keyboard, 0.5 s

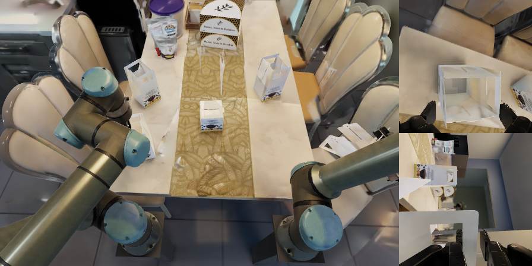R 656 739 463, -39 -10 92, 4 -99 -9, 27. L -267 701 479, -7 96 26, -23 -27 93, 87. Camera 942, -1 85 53, 100 2 0

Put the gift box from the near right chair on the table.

R> a3 r30 w1 i1 q2 x1
